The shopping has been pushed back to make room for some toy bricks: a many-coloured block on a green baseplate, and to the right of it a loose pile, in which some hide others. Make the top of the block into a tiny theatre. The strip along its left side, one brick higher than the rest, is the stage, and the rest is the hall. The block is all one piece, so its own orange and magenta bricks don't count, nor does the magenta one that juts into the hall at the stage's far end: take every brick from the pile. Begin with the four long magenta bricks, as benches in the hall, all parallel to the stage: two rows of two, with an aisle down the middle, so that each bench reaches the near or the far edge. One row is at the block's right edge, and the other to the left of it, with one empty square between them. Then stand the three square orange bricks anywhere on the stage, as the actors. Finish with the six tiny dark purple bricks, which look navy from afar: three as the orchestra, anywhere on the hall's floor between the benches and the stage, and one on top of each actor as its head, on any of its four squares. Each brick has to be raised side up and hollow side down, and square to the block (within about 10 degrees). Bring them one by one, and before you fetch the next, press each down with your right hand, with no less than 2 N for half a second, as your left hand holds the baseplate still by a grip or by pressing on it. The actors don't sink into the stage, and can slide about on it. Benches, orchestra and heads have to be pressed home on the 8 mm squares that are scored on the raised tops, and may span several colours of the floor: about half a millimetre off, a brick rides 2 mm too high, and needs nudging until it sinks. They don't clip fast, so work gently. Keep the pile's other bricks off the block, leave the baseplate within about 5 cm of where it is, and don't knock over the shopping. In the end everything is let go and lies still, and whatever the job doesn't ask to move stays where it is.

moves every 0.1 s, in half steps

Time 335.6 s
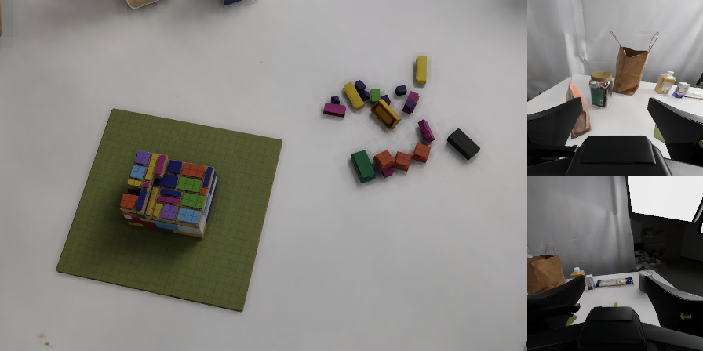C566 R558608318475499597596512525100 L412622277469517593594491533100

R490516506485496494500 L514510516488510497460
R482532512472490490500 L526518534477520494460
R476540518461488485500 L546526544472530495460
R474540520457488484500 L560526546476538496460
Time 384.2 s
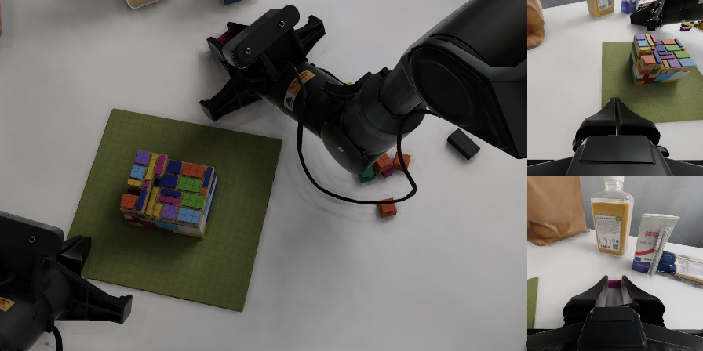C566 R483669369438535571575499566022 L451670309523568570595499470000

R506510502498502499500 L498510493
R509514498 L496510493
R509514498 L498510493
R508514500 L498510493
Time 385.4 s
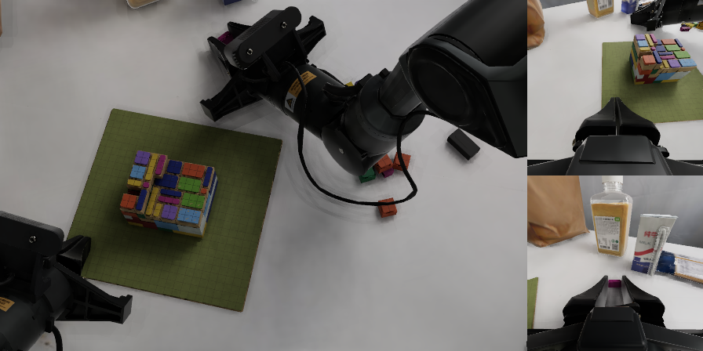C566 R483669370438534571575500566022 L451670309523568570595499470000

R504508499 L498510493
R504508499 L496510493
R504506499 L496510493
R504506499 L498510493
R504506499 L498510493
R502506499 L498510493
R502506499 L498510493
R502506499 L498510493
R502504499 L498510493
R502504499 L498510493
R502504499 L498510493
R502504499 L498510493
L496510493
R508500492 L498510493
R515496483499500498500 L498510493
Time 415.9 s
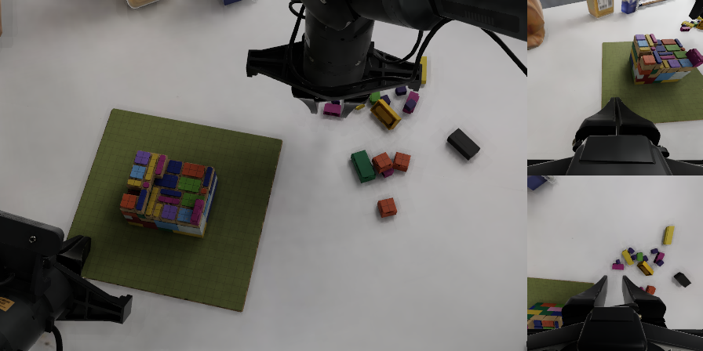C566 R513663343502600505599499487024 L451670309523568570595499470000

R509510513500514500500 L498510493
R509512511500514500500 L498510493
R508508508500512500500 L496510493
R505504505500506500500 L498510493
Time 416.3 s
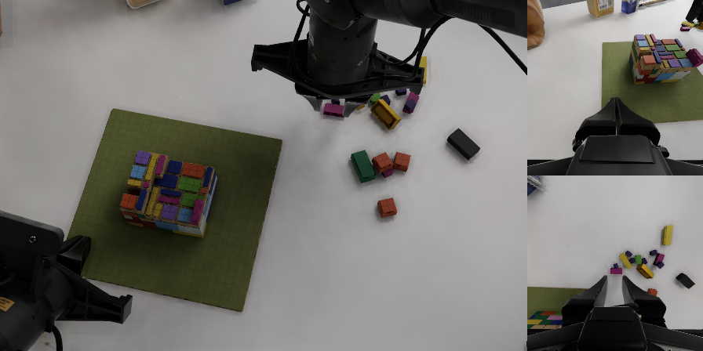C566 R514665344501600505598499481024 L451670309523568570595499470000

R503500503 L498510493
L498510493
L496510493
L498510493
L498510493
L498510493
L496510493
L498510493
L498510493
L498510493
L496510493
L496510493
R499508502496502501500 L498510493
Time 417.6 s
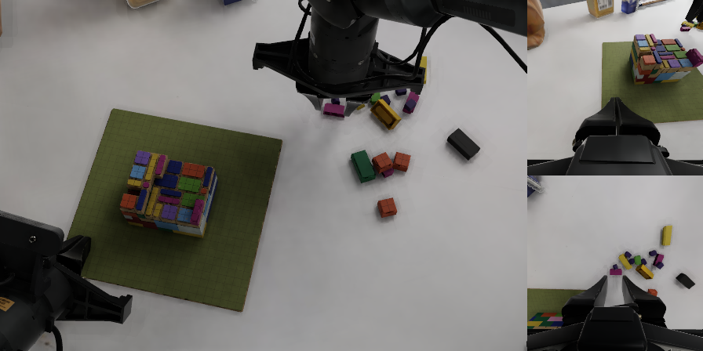C566 R514665345501600505598500480024 L451670309523568570595499470000

R500518500491502502500 L498510493
R501522498489502503500 L498510493
R500516494489500503500 L498510493
R498514493493500502500 L498510493
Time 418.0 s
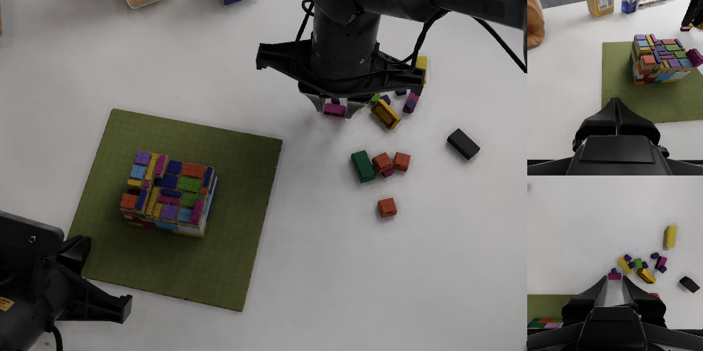C566 R515668345501600501598499479024 L451670309523568570595499470000

R495514495 L498510493
R495516496 L498510493
R495518496 L498510493
R497514497 L498510493
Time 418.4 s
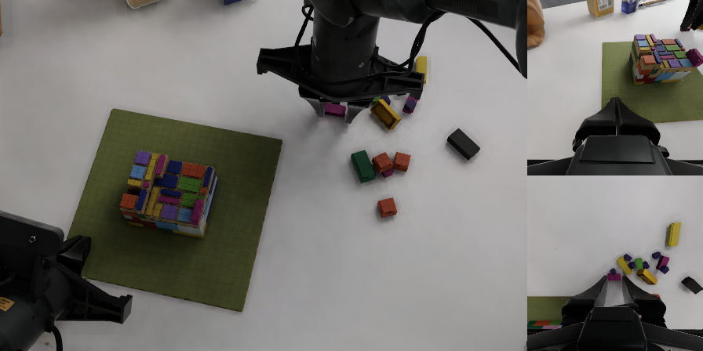C566 R515669345502600499598498479024 L451670309523568570595499470000

R495510496 L500510494
R495510496 L500510494
R495510496 L498510493
R495510496 L498510493
R497510497 L498510493
R497510497 L498510493
R497508495498500501492 L498510493
R499508496498500499492 L498510493
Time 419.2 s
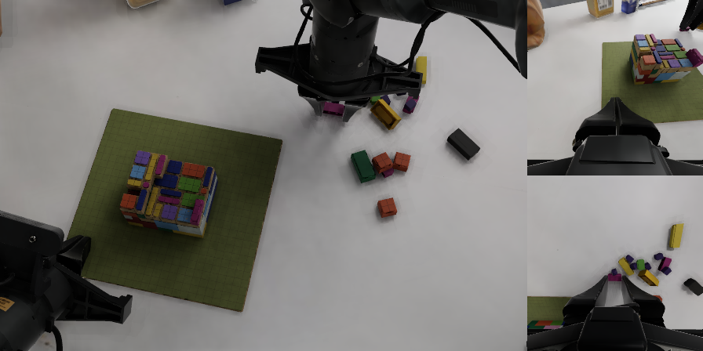C566 R515670345501600500598499479022 L451670309523568570595499470000

R501508496498500499494 L498510493
R501506496498500499494 L498510493
R501506496498500499494 L498510493
R501506496498500499504 L498510493
R501506496 L498510493
R501506496 L498510493
R501506496 L496510493
R501506496 L498510493
R501506496 L498510493
R501506496 L498510493
R501506496 L498510493
R501506496 L498510493
R501506496 L496510493
R501506496 L496510493
R501506496 L498510493
R501506496 L498510493
R502488494 L498510493
R502470492 L498510493
R502472492 L498510493
R502476494 L498510493
R497470495502484499500 L498510493
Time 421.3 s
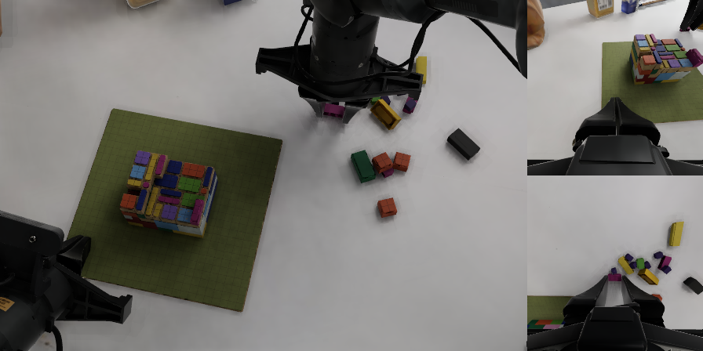C566 R515670345501600499598499479022 L451670309523568570595499470000

R495466495507470498500 L498510493
R494464492511460499500 L498510493
R491466487511456499500 L498510493
R492472485513456499500 L496510493
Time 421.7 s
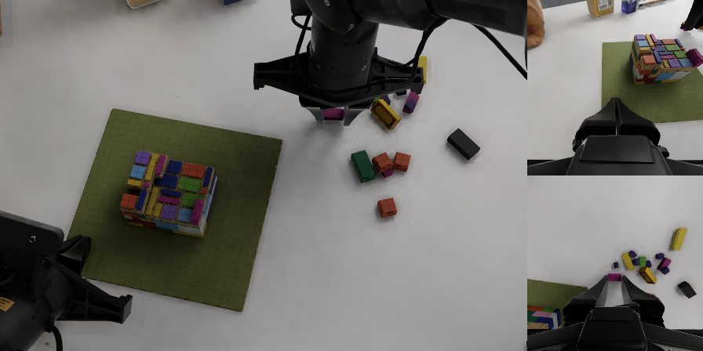C566 R514668342501600501600499497022 L451670309523568570595499470000

R489474487515456500500 L498510493
R487478486515456500500 L498510493
R485482486516454502500 L498510493
R485486488516454502500 L496510493
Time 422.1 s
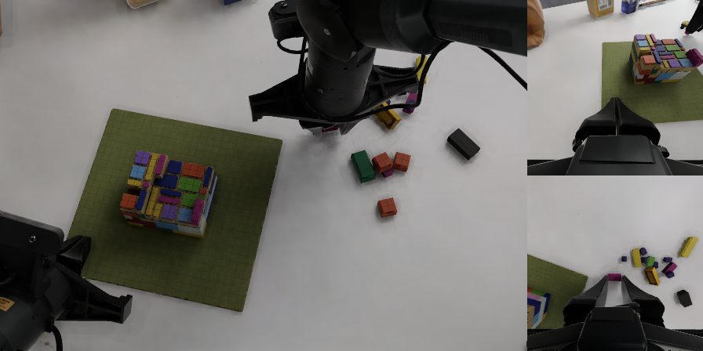C566 R513668339500600505598499520022 L451670309523568570595499470000

R486488490516454502500 L496510493
R488492492513460504500 L498510493
R489496495512464503500 L498510493
R492498500510476503500 L498510493
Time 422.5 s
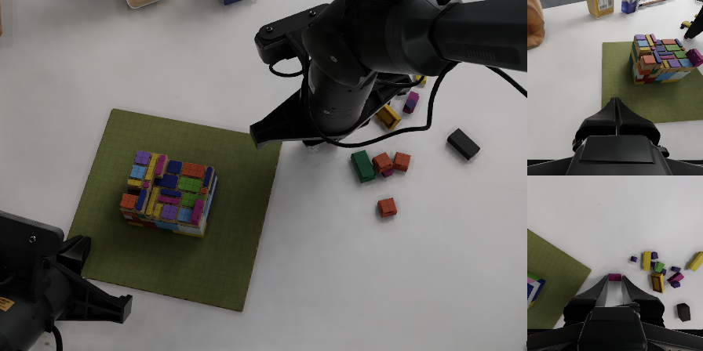C566 R511670337496599510592499539022 L451670309523568570595499470000

R494504500506484502500 L498510493
R496504499504492501500 L498510493
R498502499502494499500 L498510493
L498510493
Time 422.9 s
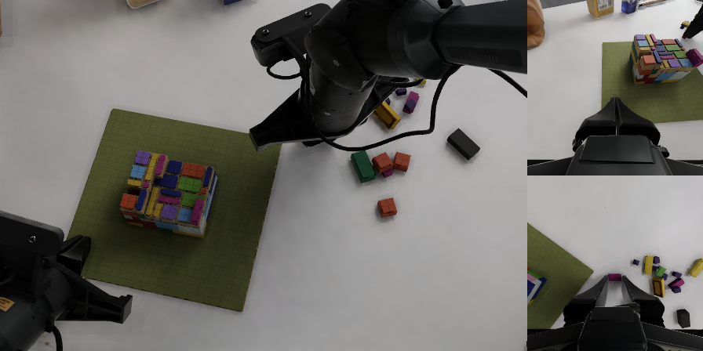C566 R511670338494599512591500542022 L451670309523568570595499470000

R501502496 L498510493
R501502496501496498514 L498510493
R501502496501496498508 L500510494
R501502496 L498510493
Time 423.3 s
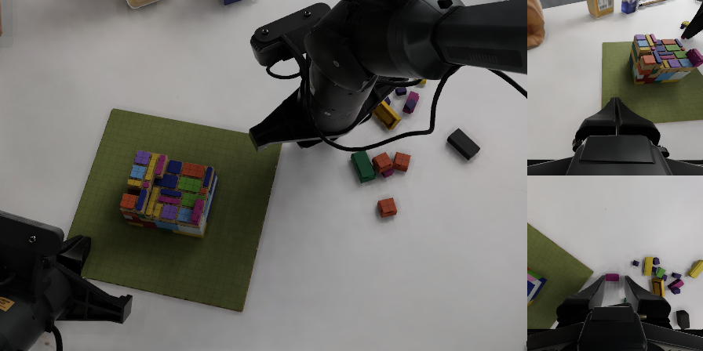C566 R510670338494599513590500543030 L451670309523568570595499470000

R502502494 L498510493
R504502495 L498510493
R504502495 L498510493
R504502495 L498510493
R504502495 L498510493
R504502495 L500510494
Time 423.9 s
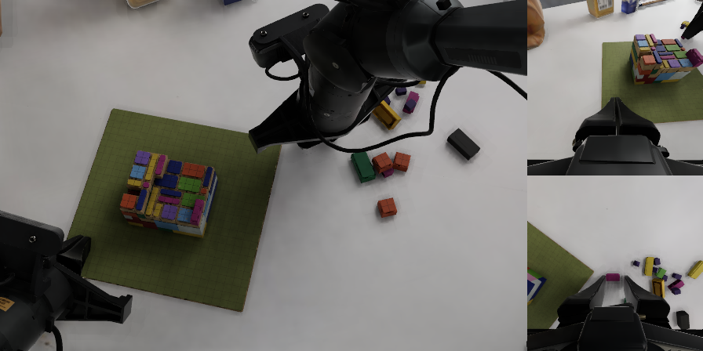C566 R511670337495599512590499544030 L451670309523568570595499470000

R504490495 L498510493
R497466503 L498510493
R497454510491502495505 L498510493
R493444517479504492505 L500510494
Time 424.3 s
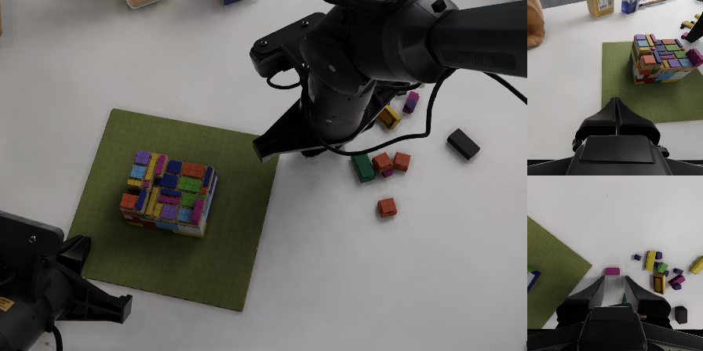C566 R512671336498600509589497546031 L451670309523568570595499470000

R487448525474504491500 L498510493
R487460525472504490500 L498510493
R494472521481504495500 L498510493
R498476516492506500500 L498510493
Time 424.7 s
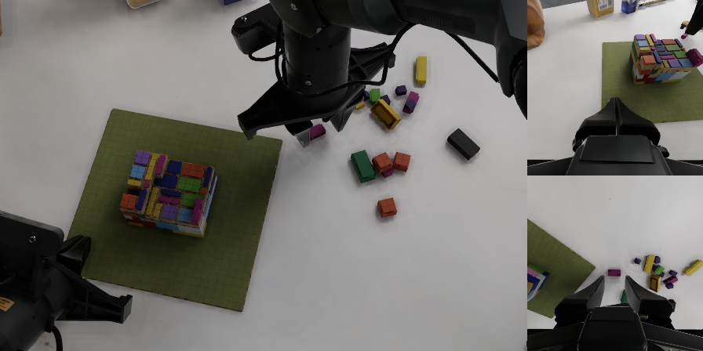C566 R510667337507599493588497547034 L451670309523568570595499470000

R496476515501506504500 L498510493
R493476517505506505500 L498510493
R493476519504506507500 L500510494
R493474519504506507500 L500510494
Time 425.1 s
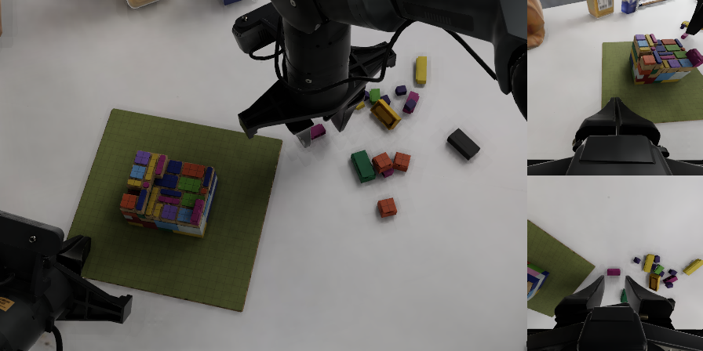C566 R510667337507599492589497546034 L451670309523568570595499470000

R493478517505506505500 L498510493
R495482511 L498510493
R496488505 L498510493
R499494502 L498510493
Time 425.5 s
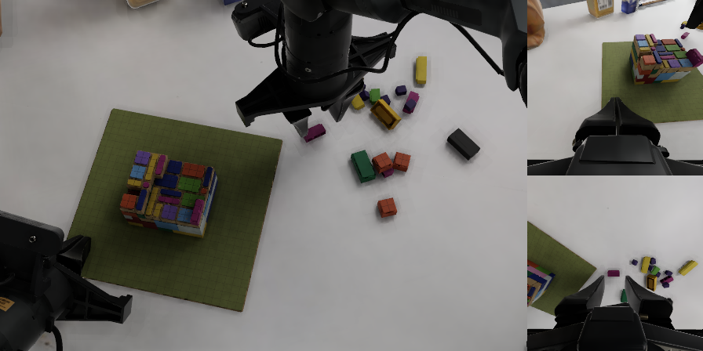C566 R510665339505600494589498545034 L451670309523568570595499470000

L498510493
L498510493
L498510493
L498510493
R495510503500498500500 L498510493
R493520504 L496510493
R491526504500496500500 L498510493
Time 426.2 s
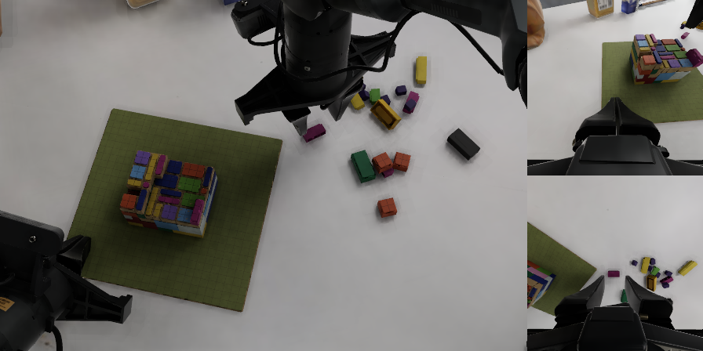C566 R510665339505600493590498545034 L451670309523568570595499470000

R491526502 L498510493
R491524502 L498510493
R491524502 L498510493
R491526502 L496510493
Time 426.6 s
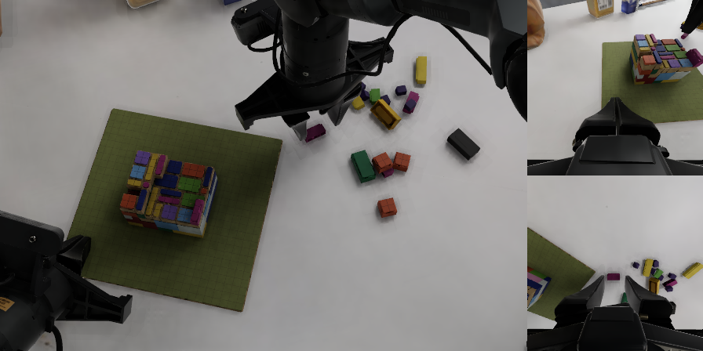C566 R510667339506600493590498545034 L451670309523568570595499470000

R491528502 L496510493
R494526500 L498510493
R495520496 L498510493
R497516497 L498510493
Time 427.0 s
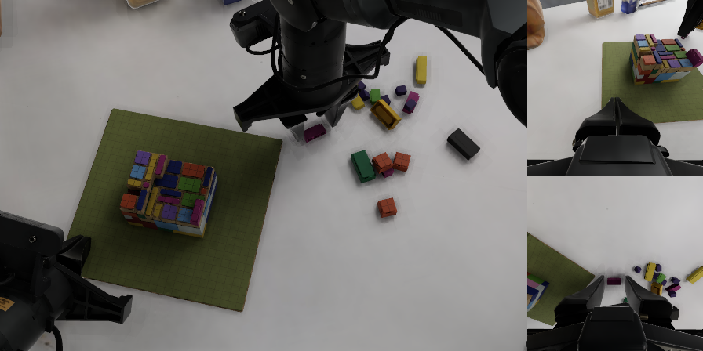C566 R509669340505600493590498545034 L451670309523568570595499470000

R497514495 L498510493
R497514495 L498510493
R497514495 L498510493
R497514495 L498510493
R499510496498498499482 L498510493
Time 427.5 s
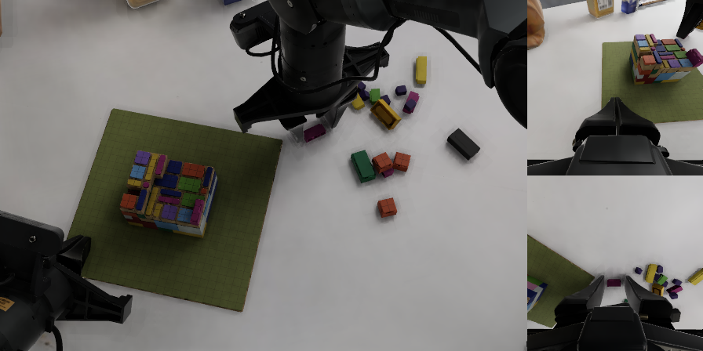C566 R509670340505600493590498545030 L451670309523568570595499470000

R499506496498498499482 L498510493
R499502498500498500490 L498510493
R499502498500498500494 L498510493
R499502498500498500494 L498510493
R499502498500498500494 L498510493
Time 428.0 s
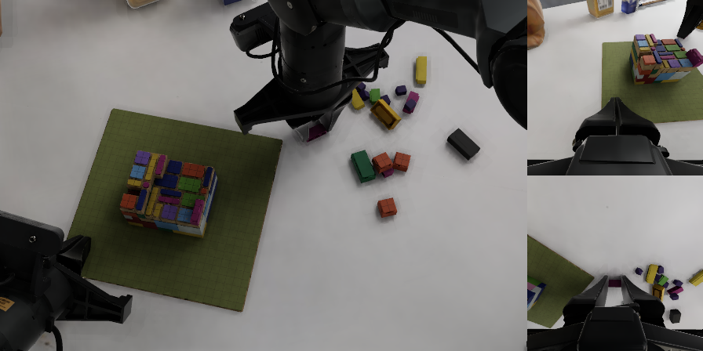C566 R509671340505600493589498545022 L451670309523568570595499470000

R499502498500500500504 L498510493
L498510493
L498510493
L498510493
L498510493
L500510494
L498510493
L498510493
L498510493
L498510493
L498510493
L500510494
L500510494
R502484499 L498510493
R502466499 L498510493
R483470522510498509500 L498510493
R462476548522496518500 L498510493
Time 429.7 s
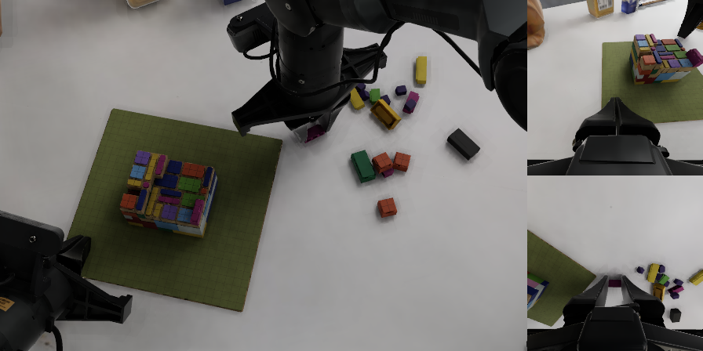C566 R508670340504600495589499546022 L451670309523568570595499470000

R444480570532496527500 L498510493
R432478583539494533500 L498510493
R449480565529496524500 L498510493
R450480563529494523500 L498510493
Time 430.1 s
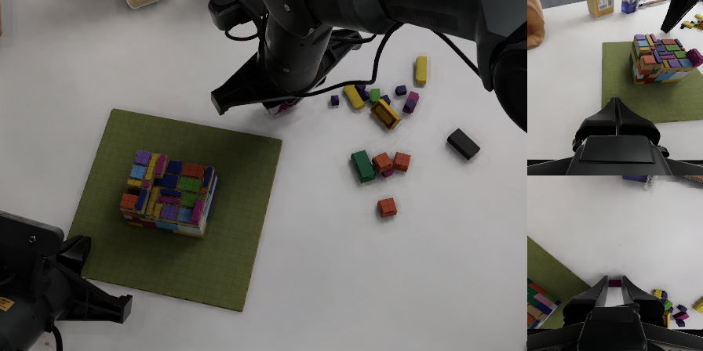C566 R500670349490599510587504548022 L451670309523568570595499470000

R446480568532494526500 L498510493
R455478558528494520500 L498510493
R450476563529494523500 L498510493
R445476566533494524500 L498510493
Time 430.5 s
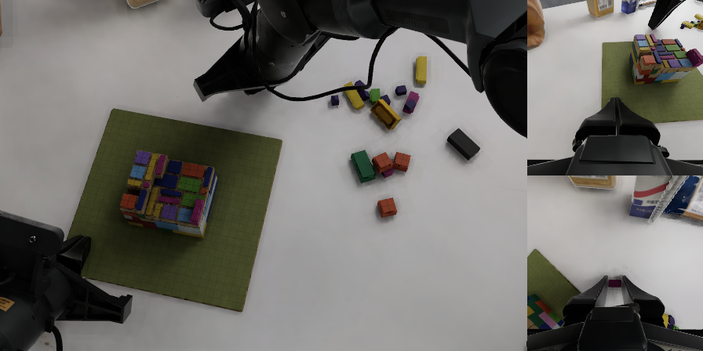C566 R492670356479595523586507551022 L451670309523568570595499470000

R434472575540492530500 L498510493
R430470580543492531500 L498510493
R433468577543492531500 L498510493
R436468576543492531500 L498510493
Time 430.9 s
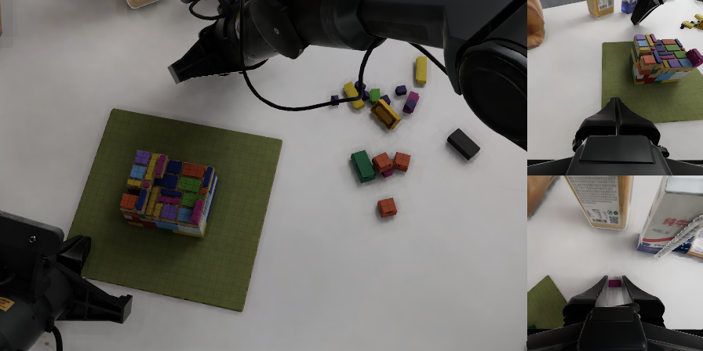C566 R482669366464584539583510555022 L451670309523568570595499470000

R437466572545492531500 L496510493
R438464566546490529500 L496510493
R442466561546492529500 L498510493
R445466555546492529500 L498510493
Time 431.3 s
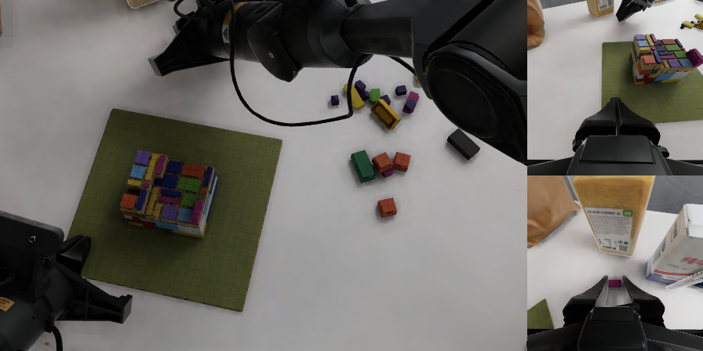C566 R473669374450568554578509562022 L451670309523568570595499470000

R451468551546494529500 L498510493
R456472546546494529500 L498510493
R463478537546494529500 L498510493
R469484531546494529500 L498510493
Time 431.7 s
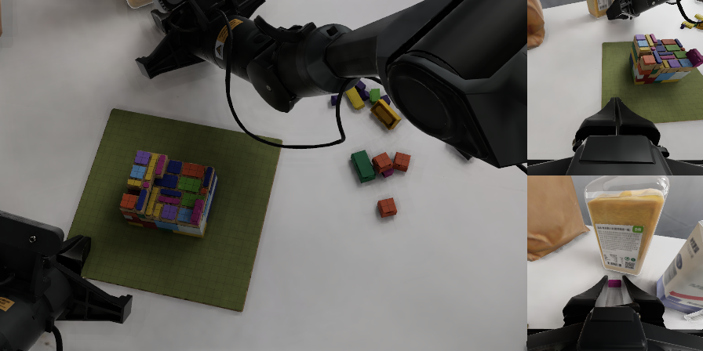C566 R466669379439546565575507566022 L451670309523568570595499470000

R480498519546496529500 L498510493
R490510508546496527500 L498510493
R501528496540496521500 L498510493
R510548486533496515500 L498510493
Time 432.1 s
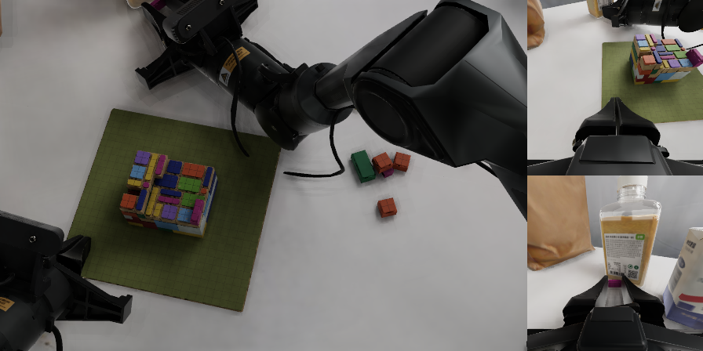C566 R464666380432514572573503568022 L451670309523568570595499470000

R518566480514498502500 L500510492
R523584477497498489500 L500510494
R528590473483498479500 L498510493
R534586468478498475500 L496510493
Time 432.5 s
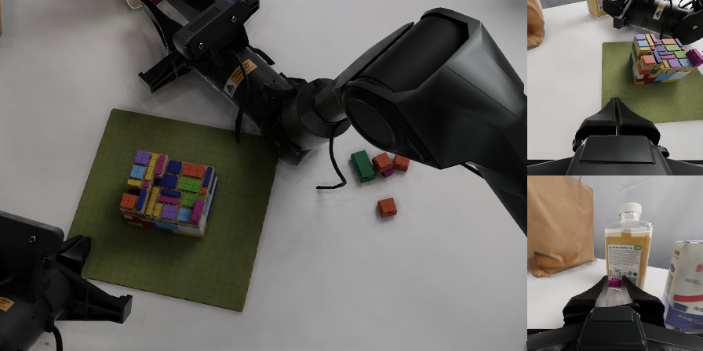C566 R465663379431501573573501569022 L451670309523568570595499470000

R539584463476498473500 L498510493
R542580462476498475500 L498510493
R542576462478500475500 L498510493
R542570462478500475500 L498510493
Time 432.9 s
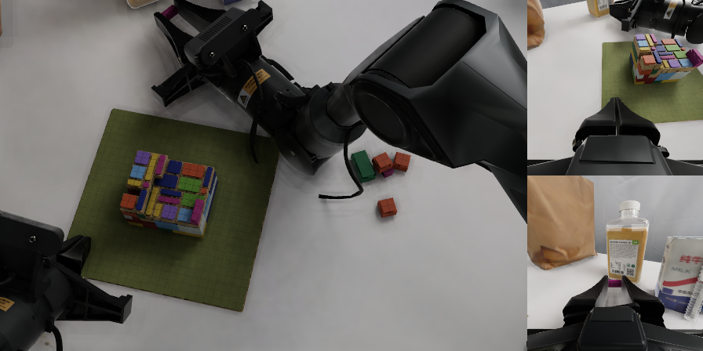C566 R468664375431507572573501569022 L451670309523568570595499470000

R540566461480500476500 L498510493
R541562464479500478500 L498510493
R532558474482500481500 L498510493
R529554477484500483500 L498510493
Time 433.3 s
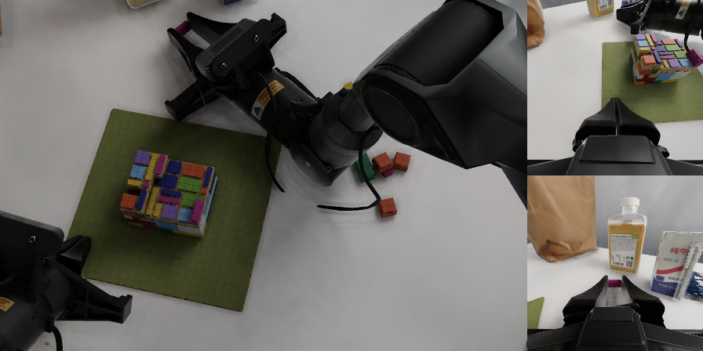C566 R472666371432513572572500569022 L451670309523568570595499470000

R529550477484500483500 L498510493
R529548477484500483500 L498510493
R526546482486500484500 L498510493
R523542484487500486500 L498510493
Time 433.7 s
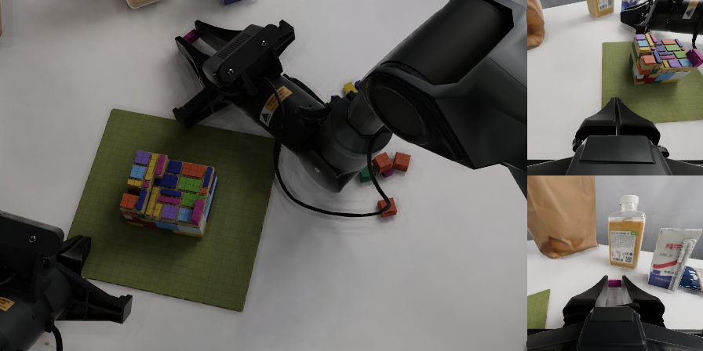C566 R474667368432517571572500569022 L451670309523568570595499470000

R523542484487500486500 L498510493
R526538482487500486500 L498510493
R524536482487500486500 L498510493
R520536487489500487500 L498510493
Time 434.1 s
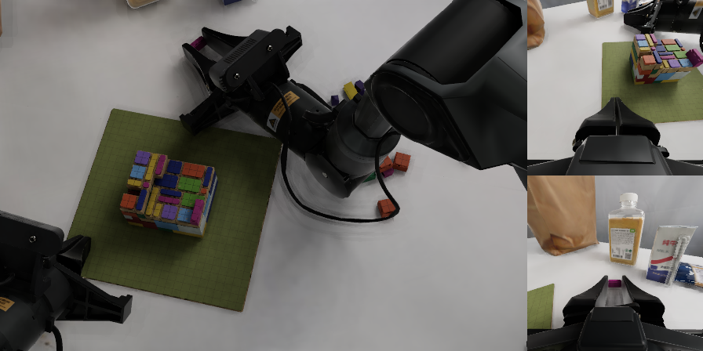C566 R476667366432520571572500569022 L451670309523568570595499470000

R515534492491500489500 L498510493
R512532495491500489500 L498510493
R512534495491500489500 L498510493
R512532495491500489500 L500510494
R512532495491500489500 L498510493
R511530497492500490500 L498510493
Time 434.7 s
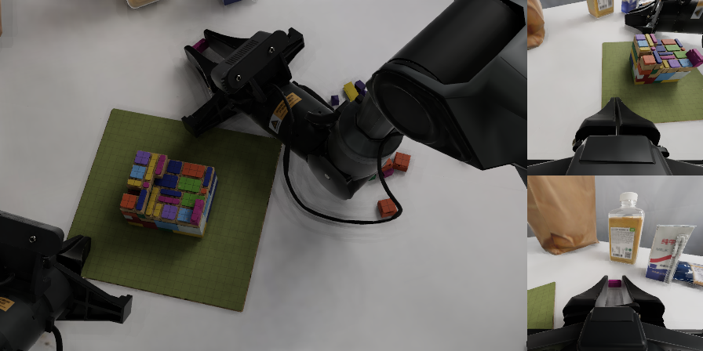C566 R477667366432520571572500569022 L451670309523568570595499470000

R509530496492500492500 L498510493
R507526496494500492500 L498510493
R507526496494500492500 L498510493
R507526496494498492500 L498510493
R507524496494500492500 L498510493
R505524495494500492500 L498510493
R505524495494498492500 L500510494
R507524496494500492500 L498510493
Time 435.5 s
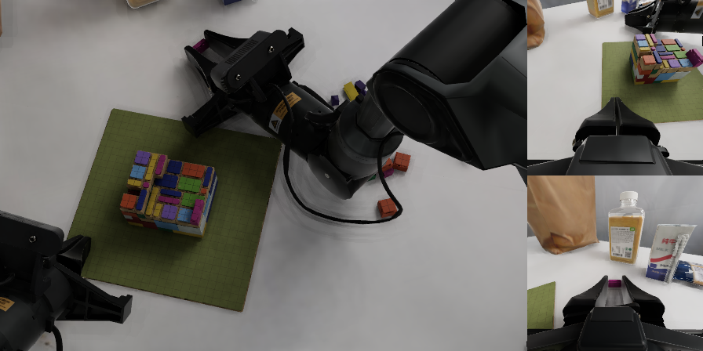C566 R477668366433521571572500569022 L451670309523568570595499470000

R507524496496500493500 L498510493
R505524495496498493500 L498510493
R505522495495498495500 L500510494
R505522495495500495500 L498510493
R505522495495500495500 L498510493
R505522495495500495500 L498510493
R507522496495500495500 L498510493
R514520487494500492500 L498510493
R522516479492500492500 L500510494
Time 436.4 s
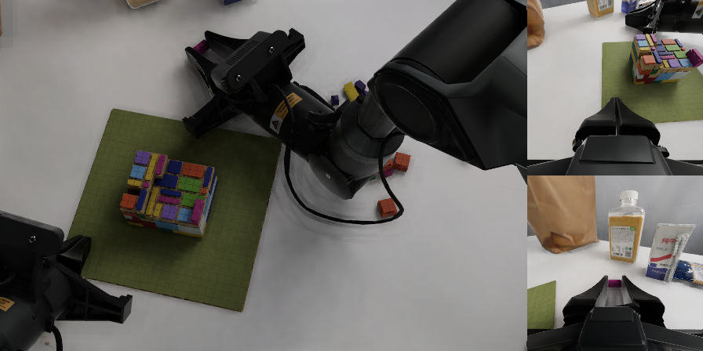C566 R478668365433522571572500569022 L451670309523568570595499470000

R528514474491500489500 L500510492
R530512473491500489500 L498510493
R528506474492500492500 L498510493
R526500474494500492500 L498510493
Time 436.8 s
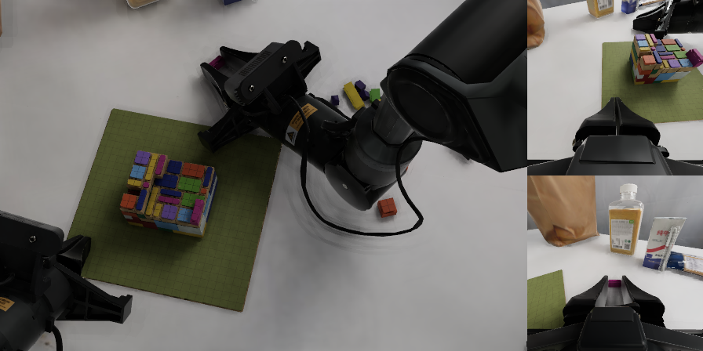C566 R482669360434529569572500569022 L451670309523568570595499470000

R523496475494500492500 L498510493
R523494475493500494500 L498510493
R525492478495500495500 L498510493
R524488480495500495500 L498510493
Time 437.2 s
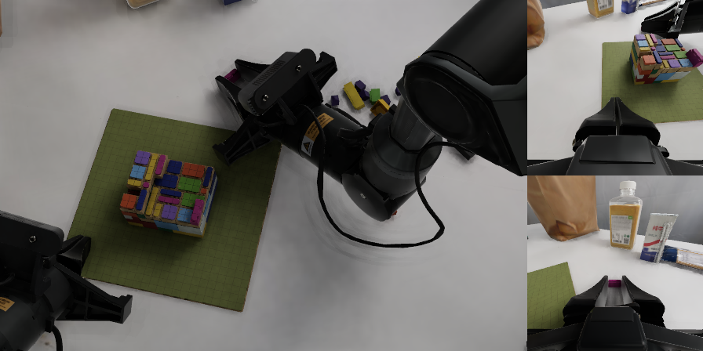C566 R486669356435534568572500569022 L451670309523568570595499470000

R522486479 L496510493
R520484479497500497500 L496510493
R520480481499500498500 L498510493
R520478481499500498500 L498510493
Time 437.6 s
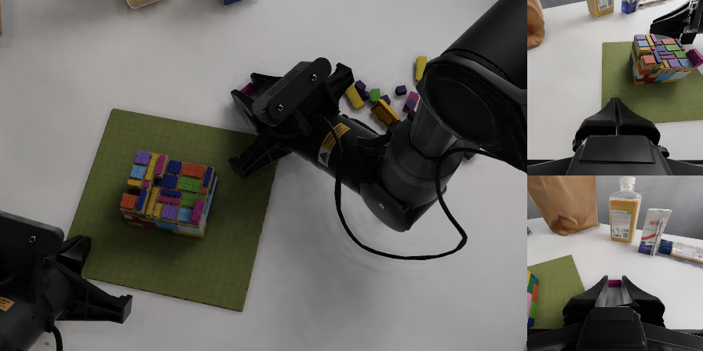C566 R491669351437540567572500569022 L451670309523568570595499470000

R519476482499500498500 L498510493
R519474484499500498500 L498510493
R508482494 L498510493
R499488504505500504500 L498510493
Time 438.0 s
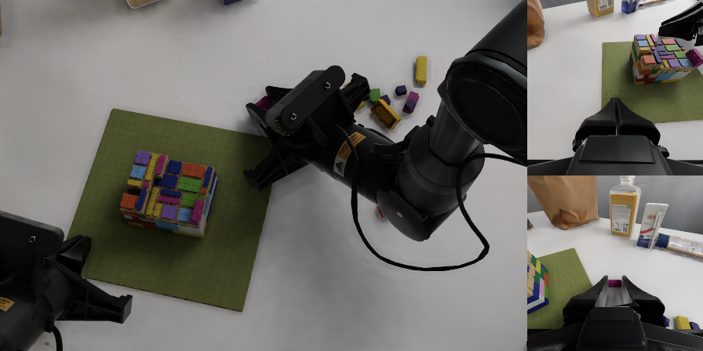C566 R495669348438544565572500569022 L451670309523568570595499470000

R492486508507500506514 L498510493
R491486510507500506508 L498510493
R491482510507500506500 L498510493
R491478512509500507500 L498510493
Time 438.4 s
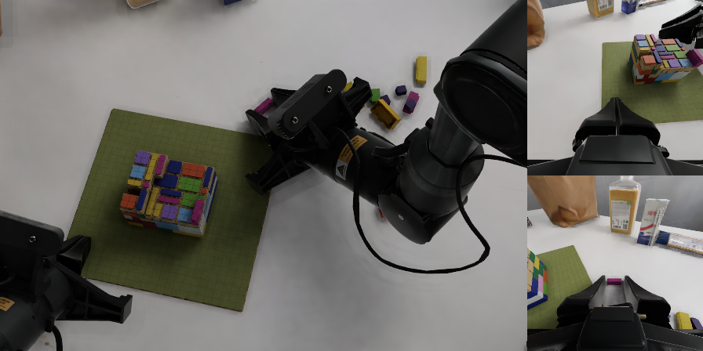C566 R495670347439545565572500569031 L451670309523568570595499470000

R491478512509500507500 L498510493
R491476512508500508500 L498510493
R492478512507500506500 L498510493
R491480510507500506500 L498510493
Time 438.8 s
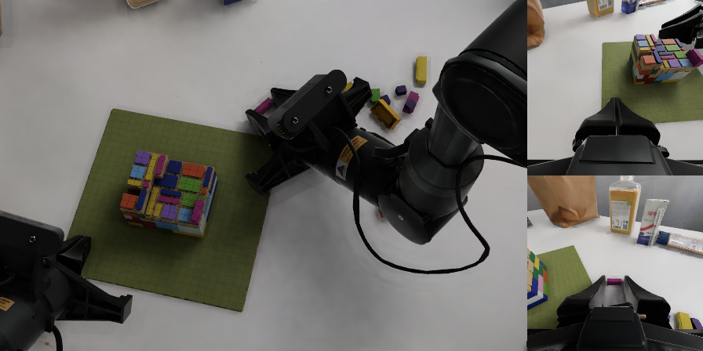C566 R495670347439545565572500569030 L451670309523568570595499470000

R492480508507500506500 L498510493
R492470508505500505500 L496510493
R493460509505500505500 L496510493
R496464507493500494500 L498510493
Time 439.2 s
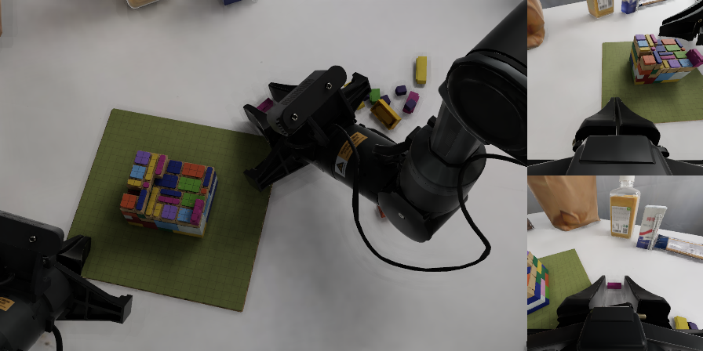C566 R495668348438544565572499569030 L451670309523568570595499470000

R500474506480500482500 L498510493
R501486504470500473504 L498510493
R503490503467502470500 L498510493
R504490501467502468500 L498510491
